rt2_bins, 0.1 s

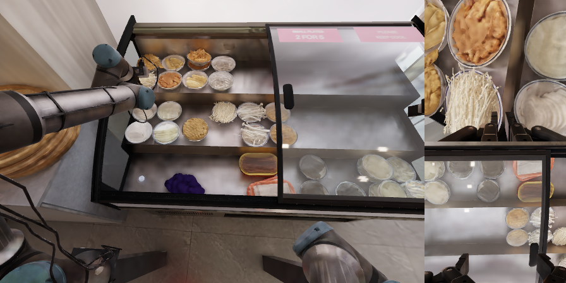R 373 -467 492, 47 2 -89, 0 100 2, 88. L 778 384 174, 47 8 -88, -86 -15 -48, 13. Camera 115 -20 798, 49 4 -87, 4 -100 -2

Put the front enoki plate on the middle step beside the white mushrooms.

0 128 128 128 128 128 128 0 130 129 125 128 128 128 216
